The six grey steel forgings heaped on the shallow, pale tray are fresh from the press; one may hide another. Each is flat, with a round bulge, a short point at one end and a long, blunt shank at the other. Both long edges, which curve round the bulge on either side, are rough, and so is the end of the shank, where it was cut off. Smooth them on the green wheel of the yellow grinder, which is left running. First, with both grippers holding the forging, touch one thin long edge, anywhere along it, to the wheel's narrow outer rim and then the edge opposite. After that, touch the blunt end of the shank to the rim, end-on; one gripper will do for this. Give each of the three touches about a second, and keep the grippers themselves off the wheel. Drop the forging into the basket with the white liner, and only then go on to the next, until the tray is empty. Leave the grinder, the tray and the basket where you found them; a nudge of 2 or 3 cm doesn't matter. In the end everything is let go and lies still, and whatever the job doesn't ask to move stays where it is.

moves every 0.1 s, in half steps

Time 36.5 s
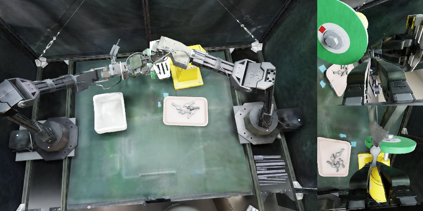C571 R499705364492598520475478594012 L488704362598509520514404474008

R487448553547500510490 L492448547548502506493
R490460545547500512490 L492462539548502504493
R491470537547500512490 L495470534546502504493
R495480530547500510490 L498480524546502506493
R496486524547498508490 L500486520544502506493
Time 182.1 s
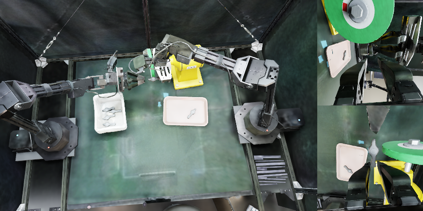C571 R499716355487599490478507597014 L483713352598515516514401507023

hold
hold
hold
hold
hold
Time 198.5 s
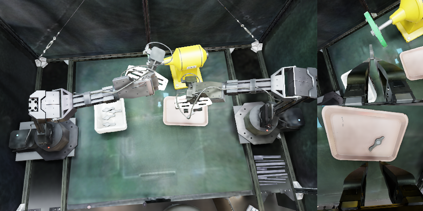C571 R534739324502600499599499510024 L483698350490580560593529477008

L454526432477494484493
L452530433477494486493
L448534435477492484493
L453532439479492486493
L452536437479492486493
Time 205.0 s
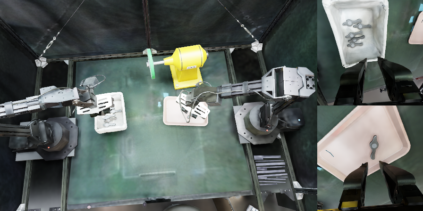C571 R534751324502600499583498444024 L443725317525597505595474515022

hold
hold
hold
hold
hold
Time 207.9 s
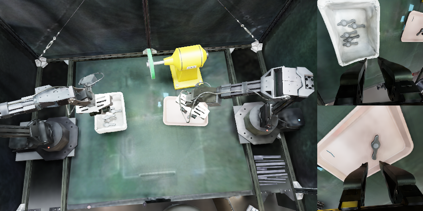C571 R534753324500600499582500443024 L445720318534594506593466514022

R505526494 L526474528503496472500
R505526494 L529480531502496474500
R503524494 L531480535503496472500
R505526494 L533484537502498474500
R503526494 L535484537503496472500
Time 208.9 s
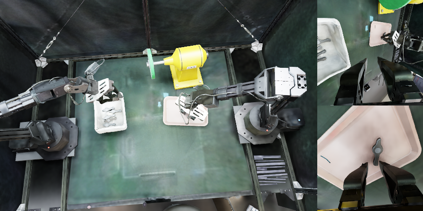C571 R534759324500600500582500443024 L460710330566574511573433512022

R505508494 L510502519499496484500
R507510495 L508504517499496484500
R505508494 L509504515499496484500
R503508494 L507502515499496484500
R502504496 L503504510499496490500
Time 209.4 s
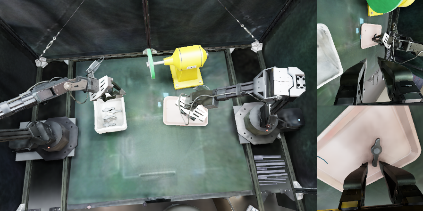C571 R534760324501600499582499443024 L463708333575565512564424511022

L503506512499496488500
L505504512502496482500
L501506512499496484500
R500502498500500500475 L497506510497494492500
R500502498500500500475 L495510506496496498500
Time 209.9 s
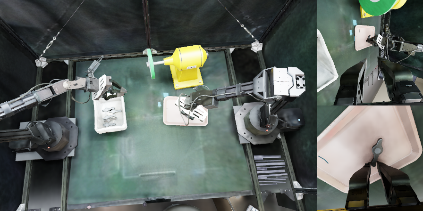C571 R534760324501600500583499444012 L464707334581557513556418510022

R502500498500500500488 L494510503
R502500498500500500489 L494512501
R502500498500500500489 L494512503
L496508504
L496504502
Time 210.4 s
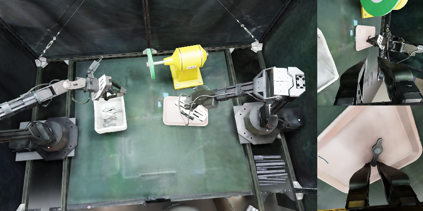C571 R534760324501600500582499443012 L464708335581557513556418511022

hold
hold
hold
hold
hold
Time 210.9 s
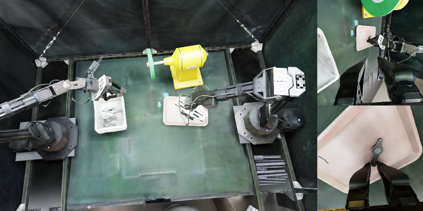C571 R534760324501600500582499443012 L464709335581557513556418511022

hold
hold
hold
hold
hold
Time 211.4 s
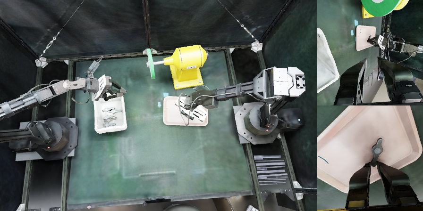C571 R534760324501600500582499443012 L464709335581557513556418511022

hold
hold
hold
R500482500 L507502509500500498500
R498464500 L512504519501500494500
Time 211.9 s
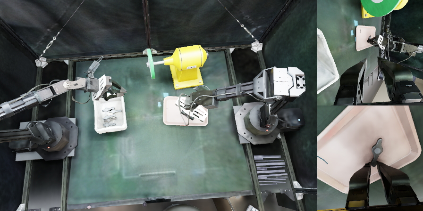C571 R535760323502600499582498443012 L464709335581557513556418511022

R496454504500482500490 L515506530501498492500
R483450510501468506490 L519502536501498490500
R472450516501458508490 L521502536499498488500
R468450521501456510490 L523498538499498488500
R464448525501456510490 L523494534499498488500
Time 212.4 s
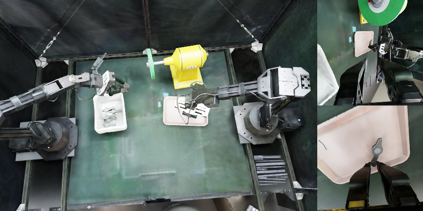C571 R535754323504600499595495469012 L467713342584552514551415510022

R461448531501458510490 L525490532501498486500
R459448534501458510490 L526488526501498486500
R459446536503458510490 L524488524501498486500
R457448536503458508490 L524486520501500486500
R456450538503458508490 L522486518501500486500
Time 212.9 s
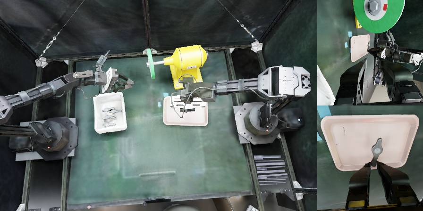C571 R529746328503600499600497504012 L471714347587546515545411510022

R456454538501456508490 L523484516501500486500
R458456540501456508490 L521484514501500486500
R458456540501458508490 L521484512501500486500
R458456540503458508490 L519484512501500486500
R458456540503458508490 L517484510501500486500
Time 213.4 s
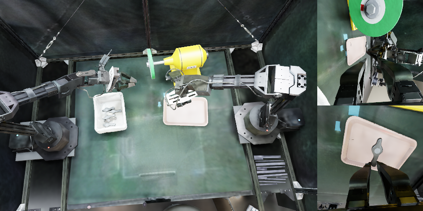C571 R524740333502600498592499539012 L474715349590540515539408509022

R458456540503458508490 L515484507501500486500
R460456541503458506490 L516484505501500486500
R460454541503458508490 L514486503501500488500
R460454541503458508490 L512490501501500488500
R460454543503458508490 L512490499501500488500
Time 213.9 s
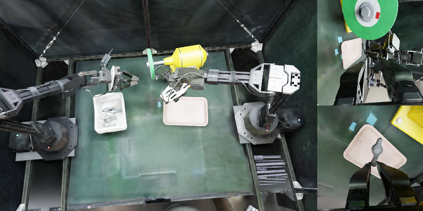C571 R518734338501600498573501569012 L477714351593533516532406508022

R460452543503458508490 L512492499501500488500
R460452543503458508490 L510494497499500488500
R460450541503458508490 L511494495499502486500
R460452541503458508490 L511492495499502486500
R462450541503458508490 L513492493501502488500
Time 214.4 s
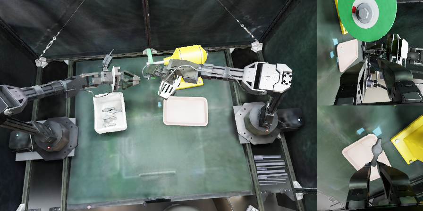C571 R512728343501600498544502590012 L478714352595526517525404508022

R462450541505458509490 L511492495501502488500
R462450541505456509490 L511492493501502488500
R462448541505456511490 L513494491501502488500
R466452541503458510490 L513492491501502488500
R470454539503460508490 L513492489501502488500
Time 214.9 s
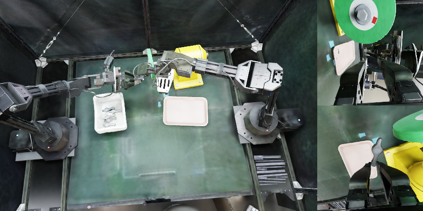C571 R506723349500600498510502600012 L480714353596520518519402507022

R477462530503474508490 L509492489501502490500
R479462528503474508490 L509492491499502490500
R478462526505470509490 L511490491501504490500
R482464524503476508490 L511490489501504490500
R482464524503474510490 L511488491503504490500
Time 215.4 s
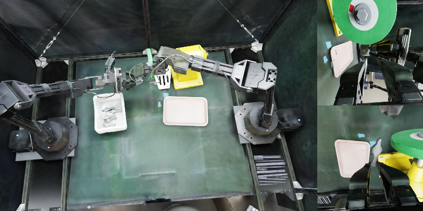C571 R503720351500600498489502599012 L481715353597516518515401507022

R483466527503470510490 L511486491501502488500
R486466525505474511490 L511486491501502490500
R486466523505470509490 L511488489501502490500
R484466525505464509490 L511490491503502488500
R486468521503474508490 L509488491503504490500
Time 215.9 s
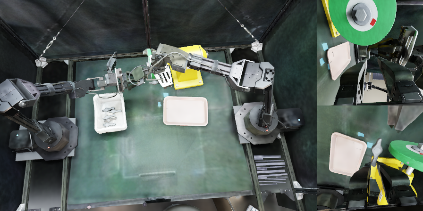C571 R501718353499600498462501593012 L483715353598511518510401506022

R490470519503490508490 L507488489501504492500
R492472517503500508490 L505488488
R492474517503502508490 L505488490
R492474517503502510490 L505486490
R492474517503502510490 L505486490
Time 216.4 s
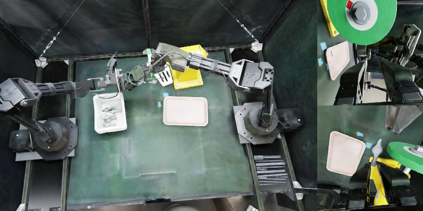C571 R501718354498600499460501592012 L483715353598509517508401506022

R495476514501500508490 L503488492
R495480508 L500490496
R498484502 L500492498
R500488498 L500494498
R500490498 L500496500
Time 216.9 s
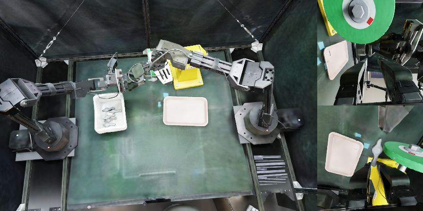C571 R500716355496600499460499592012 L483714352598508517507400506022

R500492500
hold
hold
hold
hold
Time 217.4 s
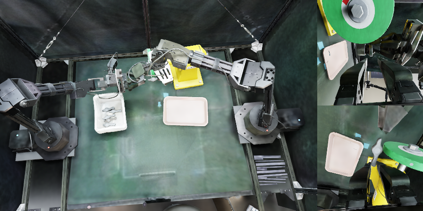C571 R500715355495600499460499592012 L483714352598508517507400506022

hold
hold
hold
hold
hold
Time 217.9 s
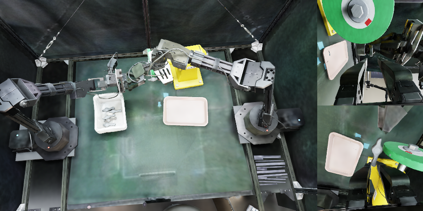C571 R500715355495600499460499592012 L483714352598508517507400506022

hold
hold
hold
hold
hold
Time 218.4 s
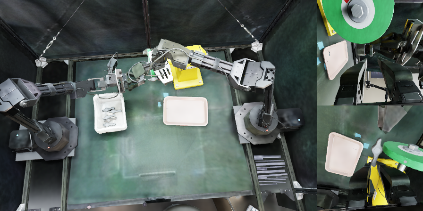C571 R500715355495600499460499592012 L483714352598508517507400506022

hold
hold
hold
hold
hold
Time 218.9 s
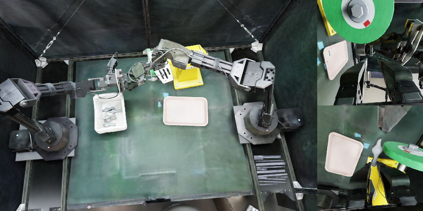C571 R500715355495600499460499592012 L483714352598508517507400506022

hold
hold
hold
hold
hold
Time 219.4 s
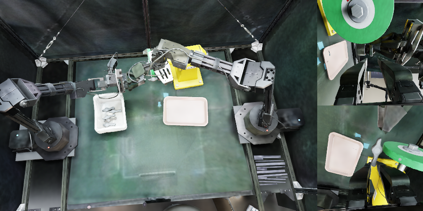C571 R500715355495600499460499592012 L483714352598508517507400506022

hold
hold
L512500499504496502500
L526502500508494505500
L536502503508494505500
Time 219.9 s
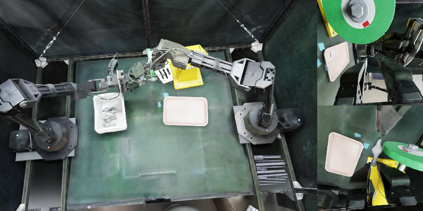C571 R500715355495600499460499592012 L486714352598509519509400503022

L537500507504496502500
L527500511
L515500509
L507498507
L506496505
